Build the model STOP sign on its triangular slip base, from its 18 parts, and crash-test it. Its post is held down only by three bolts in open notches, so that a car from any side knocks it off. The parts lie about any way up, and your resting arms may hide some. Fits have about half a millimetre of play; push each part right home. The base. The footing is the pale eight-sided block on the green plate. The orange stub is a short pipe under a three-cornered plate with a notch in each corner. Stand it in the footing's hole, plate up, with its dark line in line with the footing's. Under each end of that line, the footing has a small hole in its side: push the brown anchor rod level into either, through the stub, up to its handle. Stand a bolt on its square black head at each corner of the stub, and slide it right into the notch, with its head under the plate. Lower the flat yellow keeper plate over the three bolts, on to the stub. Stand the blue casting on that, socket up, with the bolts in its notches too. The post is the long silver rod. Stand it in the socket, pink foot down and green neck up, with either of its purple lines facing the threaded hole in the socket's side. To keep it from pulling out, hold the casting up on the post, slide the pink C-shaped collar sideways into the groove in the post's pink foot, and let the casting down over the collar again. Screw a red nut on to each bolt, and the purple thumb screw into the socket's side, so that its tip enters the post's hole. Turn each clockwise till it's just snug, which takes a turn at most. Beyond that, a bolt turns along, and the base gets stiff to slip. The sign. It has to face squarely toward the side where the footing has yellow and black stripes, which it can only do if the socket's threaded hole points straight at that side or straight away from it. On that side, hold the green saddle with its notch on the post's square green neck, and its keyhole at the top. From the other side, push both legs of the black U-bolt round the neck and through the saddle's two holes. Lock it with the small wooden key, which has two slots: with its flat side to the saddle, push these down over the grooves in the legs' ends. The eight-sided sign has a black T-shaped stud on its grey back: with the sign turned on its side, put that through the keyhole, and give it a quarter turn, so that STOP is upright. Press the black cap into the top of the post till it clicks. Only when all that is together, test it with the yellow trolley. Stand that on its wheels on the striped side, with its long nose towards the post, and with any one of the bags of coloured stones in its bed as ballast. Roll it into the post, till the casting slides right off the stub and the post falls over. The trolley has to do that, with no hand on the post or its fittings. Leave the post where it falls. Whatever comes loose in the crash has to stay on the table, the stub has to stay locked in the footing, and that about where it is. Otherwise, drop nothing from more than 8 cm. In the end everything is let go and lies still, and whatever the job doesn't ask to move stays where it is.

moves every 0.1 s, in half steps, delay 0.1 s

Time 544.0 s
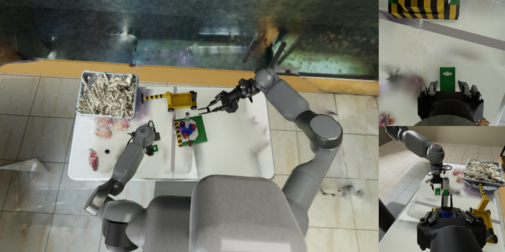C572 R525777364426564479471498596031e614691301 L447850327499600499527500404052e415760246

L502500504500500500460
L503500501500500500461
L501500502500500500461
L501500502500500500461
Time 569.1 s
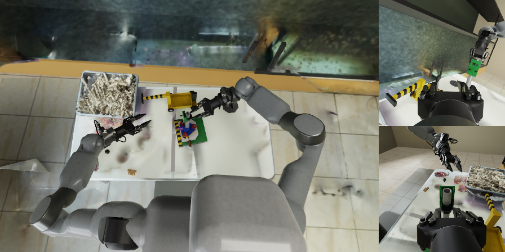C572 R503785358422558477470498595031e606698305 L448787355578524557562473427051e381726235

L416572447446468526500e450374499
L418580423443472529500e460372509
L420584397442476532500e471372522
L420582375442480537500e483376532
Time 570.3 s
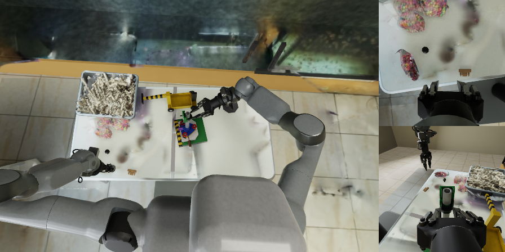C572 R503785358422558477470498595031e606698305 L398817292505600506599496487051e373666252

L493498477494500505500e505492509
L499498494
hold
hold
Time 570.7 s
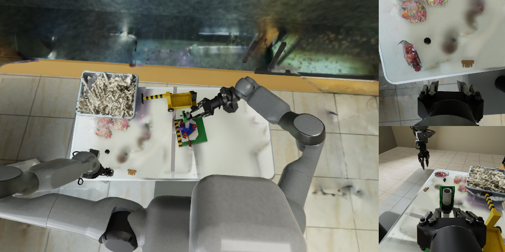C572 R503785358422558477470498595031e606698305 L397817288501600501599499487051e374667252

hold
L530528509500500500505
L560558521500500500505
L581574526501498497508
L575570536503496496506
L586578545502500499509e517628529
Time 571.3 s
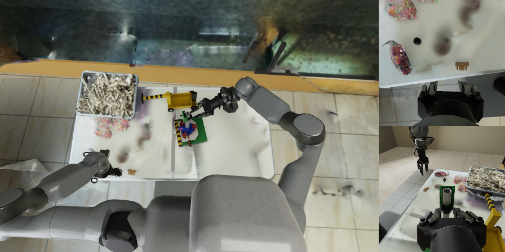C572 R503785358422558477470498595031e606698305 L405826289501600500599499488058e370689239

L607594546499504498506e528640553
L593590540499506498500e529616557
L550572528e525574544
L501542511
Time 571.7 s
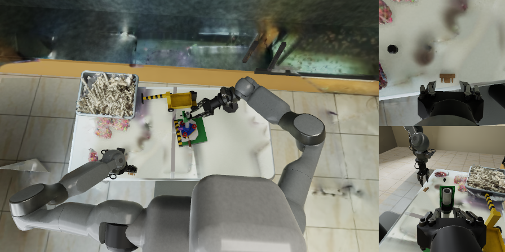C572 R503785358422558477470498595031e606698305 L420841295502600500599498487065e374709244

L496524500
L501510502
L501504502
hold
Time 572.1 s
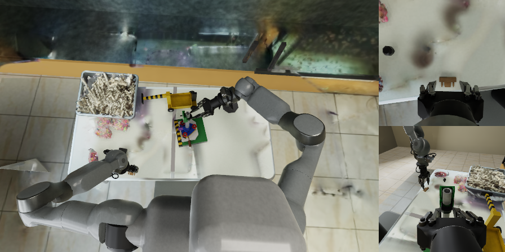C572 R503785358422558477470498595031e606698305 L420845296501600500599499487065e375713246

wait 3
L500506500
L500512500
L499512498
L499512498
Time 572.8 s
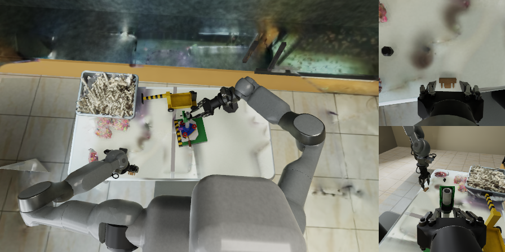C572 R503785358422558477470498595031e606698305 L420847296501600501599499487065e376713247

L499514498e502496517
L501512497e501492520
L497510499
L497512499
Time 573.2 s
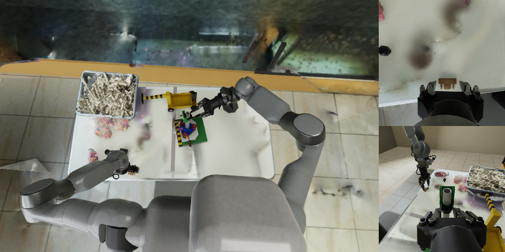C572 R503785358422558477470498595031e606698305 L420849296501600500599499487065e376714249

L499510498
L499506498
L499506498e499492516
L499506498e500490518
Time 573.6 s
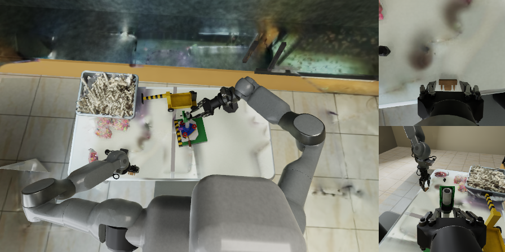C572 R503785358422558477470498595031e606698305 L420851296501600501599499487065e377714250

L497504499
L497504499
L499502498
L500498500
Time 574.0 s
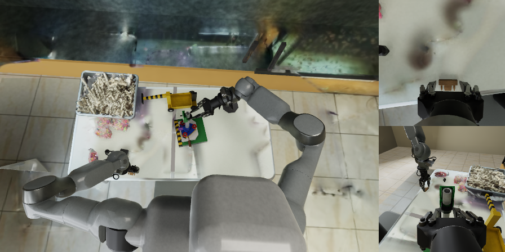C572 R503785358422558477470498595031e606698305 L420852296501600500599499487065e377713252

L500498500501500502460e498490510
L500498500501500502460e498490510
L497498499500500500460
L497498499500500500460
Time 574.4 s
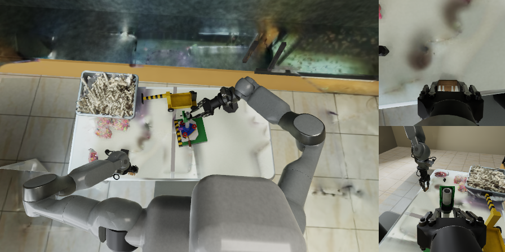C572 R503785358422558477470498595031e606698305 L420852296501600501599499487049e377713253

L497500499500500500460
L499500498500500500460
hold
hold
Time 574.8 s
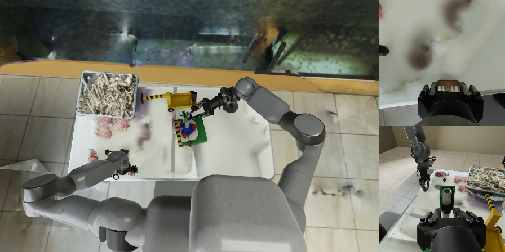C572 R503785358422558477470498595031e606698305 L420852296501600501599499487049e377712253

hold
hold
L503470501
L504440503502502499490
L524428524512510489490
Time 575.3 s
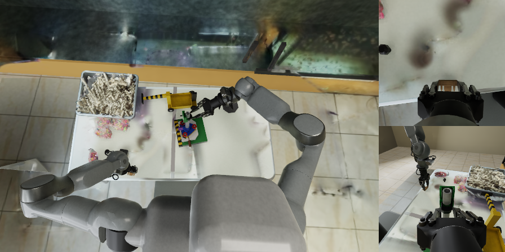C572 R503785358422558477470498595031e606698305 L420848295501600501599499487049e376710252

L545432540521516480490
L560432550529522474490
L567430555532526470490
L569428555532526470490
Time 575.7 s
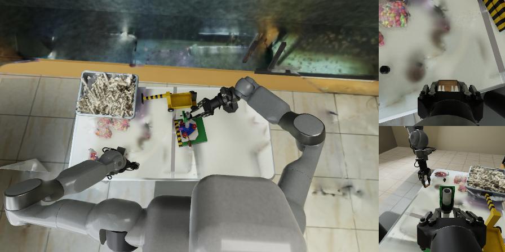C572 R503785358422558477470498595031e606698305 L429834304517597516595488473049e372700247

L568430557534526469490
L568430557534526469490
L563432557534526469490
L564430559534526469490
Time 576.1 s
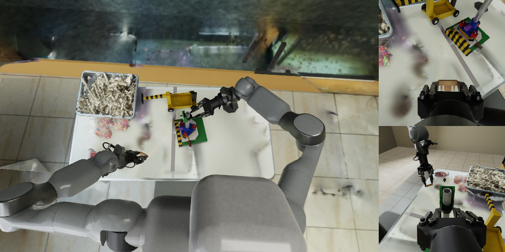C572 R503785358422558477470498595031e606698305 L444819315544584532583476451049e371694244

L558434560533526472490
L559432562535526471490
L563432562535526471490
L561434561533524472490
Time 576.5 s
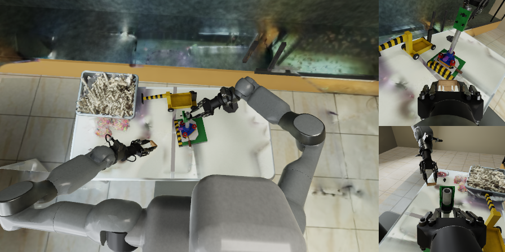C572 R503785358422558477470498595031e606698305 L458804327568562539565474429049e371696246

L562434563534524469490
L559434562534526469490
L559436562535526471490
L559434566535524471490
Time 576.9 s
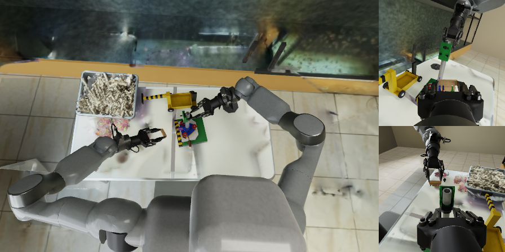C572 R503785358422558477470498595031e606698305 L472790338587534536544480413049e375705252

L560436564535524471490
L555442564531522473490
L554448560527520475490
L544478545517510485490
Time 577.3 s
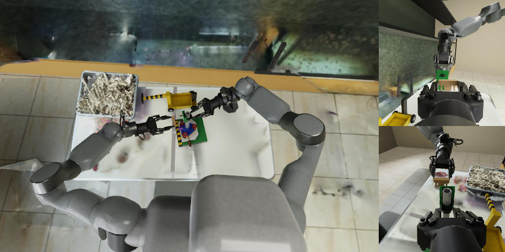C572 R503785358422558477470498595031e606698305 L485776348597507524524494403049e382718263

L536508531507502496490e532544519
L523516513e521534502
L516506510
L505504504
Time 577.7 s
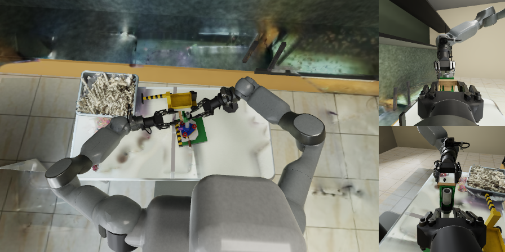C572 R503785358422558477470498595031e606698305 L492776353598502521521499402049e388726268

L503504501
hold
hold
L502506504499502503490
L505508504498504505490
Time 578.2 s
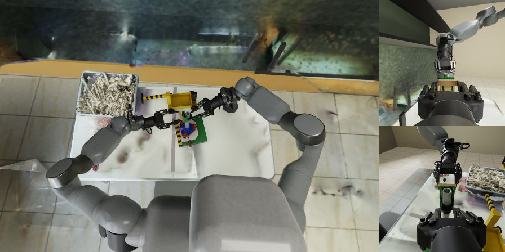C572 R503785358422558477470498595031e606698305 L493776354598503521521499402049e389727268

L505502506
L506500503
L507502501
L507502501
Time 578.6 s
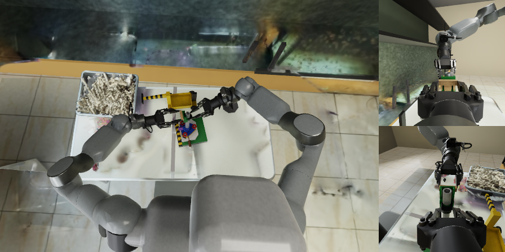C572 R503785358422558477470498595031e606698305 L493777355598505519519498402049e390727269

L507500501e506512495
L509500500e505514493
L500500500
L500500500
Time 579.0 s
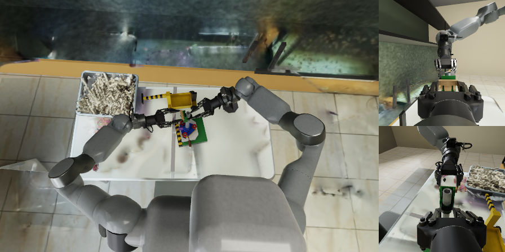C572 R503785358422558477470498595031e606698305 L494777355598505519520499402049e390728269

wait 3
L502500499
L503500496
L503500496
L503502496
L503504496
L503506496
L503508496
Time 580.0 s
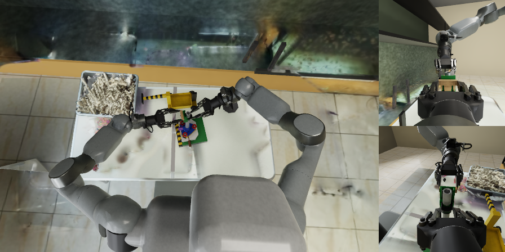C572 R503785358422558477470498595031e606698305 L494777355598505519520499402049e390729269

L503510496
L504510495
L504510495e504514491
L500500500
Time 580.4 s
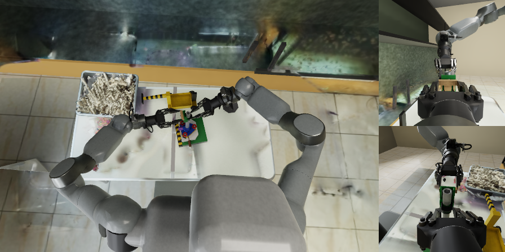C572 R503785358422558477470498595031e606698305 L494778355598504520520499402049e391729269

L500500500500500500490
hold
hold
hold
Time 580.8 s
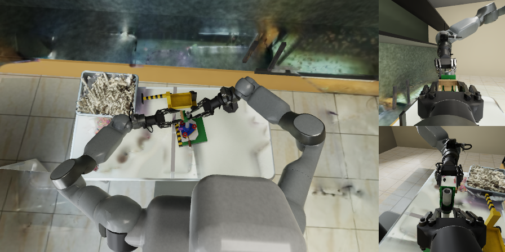C572 R503785358422558477470498595031e606698305 L494778355598504519519499402049e391730268

hold
L499500498
L498498496
L500498496
L500496496
L500496496
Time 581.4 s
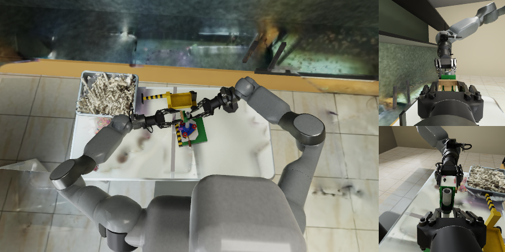C572 R503785358422558477470498595031e606698305 L494777355598504520520499402049e391730268

L502498495
L503500496
hold
hold
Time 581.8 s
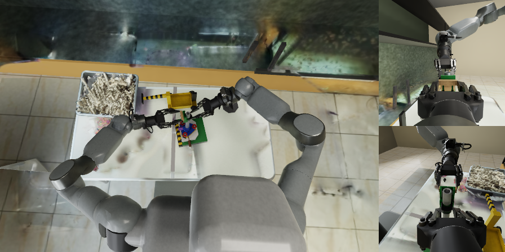C572 R503785358422558477470498595031e606698305 L494777354598504520520499402049e391730267

Le503510494
Le503510494
hold
hold
hold
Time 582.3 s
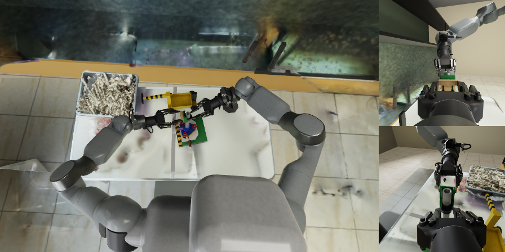C572 R503785358422558477470498595031e606698305 L494777354598504520520499402049e391731267

L502502499
L502504499
L502506499
L502508499
L502510499
L501512497
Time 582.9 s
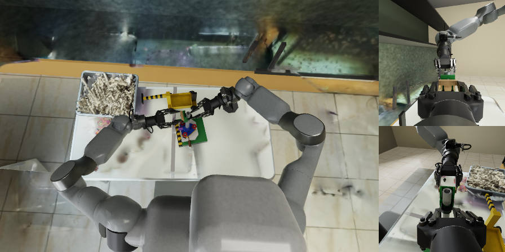C572 R503785358422558477470498595031e606698305 L494778354598504520520500402049e391731267

L501512497
L501514497
L499514498
L499516498e510518493
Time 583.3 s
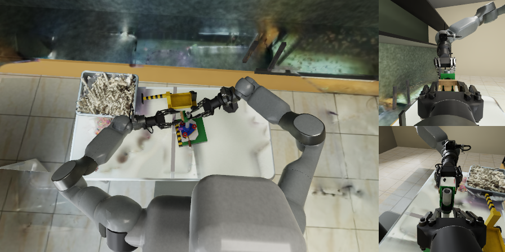C572 R503785358422558477470498595031e606698305 L494779354598504520520500402049e392732267

L501520497e512520492
L500500500500500500490
L500500500
hold
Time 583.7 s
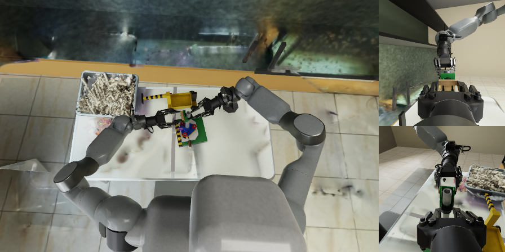C572 R503785358422558477470498595031e606698305 L494779355598503519519500402049e393734266

hold
hold
R496500497500500500514
R497500499500500500509
R499500498500500500507
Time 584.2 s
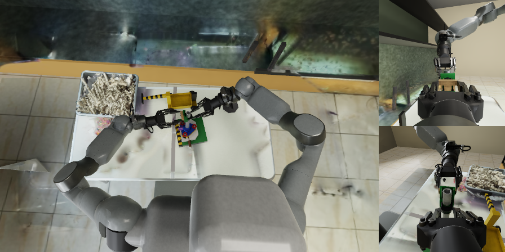C572 R503785358422558477470498595035e606698305 L494779355598503519519500402049e393734266

R505500502
R505500502
R504500503
R504500503
hold
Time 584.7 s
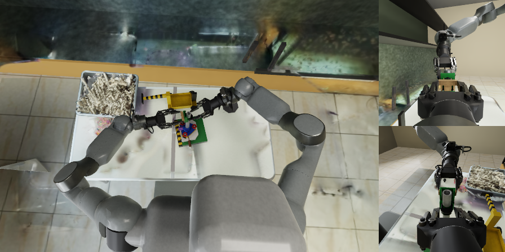C572 R503785358422558477470498595039e606698305 L494779354598503519519500402049e393734266

L498504501
L498508501
L500510500
L502510499
L500512500
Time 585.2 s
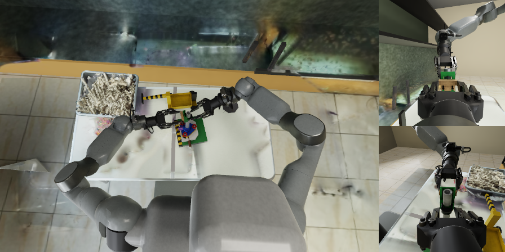C572 R503785358422558477470498595039e606698305 L494780355598503519519500402049e394735266

L501512497
L501514497e511516494
L501514497e512518494
L500514500
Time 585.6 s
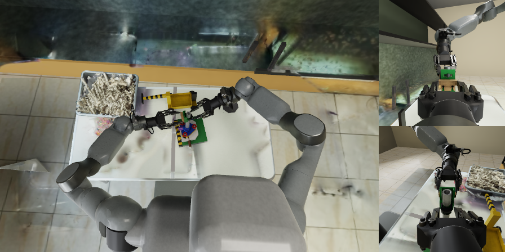C572 R503785358422558477470498595039e606698305 L494782355598503519519500402049e395736266

L497518499
L498522496
L498526496
L497524495
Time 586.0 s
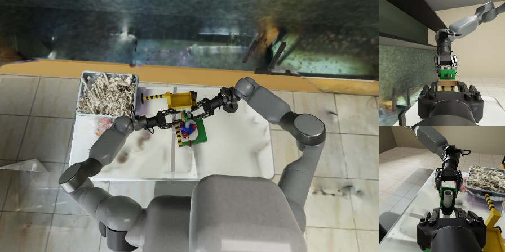C572 R503785358422558477470498595039e606698305 L495782355598501519519501402049e396738266

L500500500500500500490
hold
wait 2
R524484508 L500502500500500500514
R549468515 L500502500500500500514
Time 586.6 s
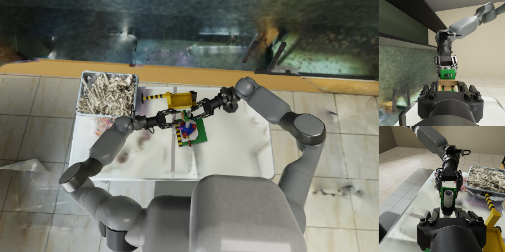C572 R504785358422558477470498595039e607698304 L495782355598501519519501402049e396738266

R561484527501516502500 L471502492501500502512
R558510533502530504500 L443500486
R561548527499542503500 L446504478512504510500
R564572528499552503500 L471506470524508517500
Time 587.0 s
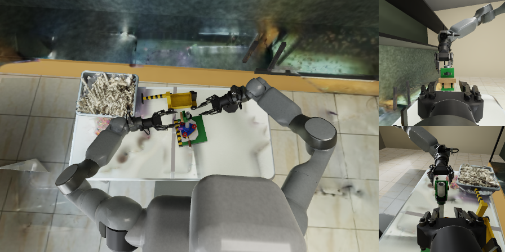C572 R514784365419557489484496599039e614697299 L488783353598503518518503402061e393736264

R567582521497554504500 L500504457535514525490e480488474
R567582517497554504500 L514508448541518531490e479486468
R565582521497554504500 L520500447544518529486
R562582520498554505500 L518500448544518529491
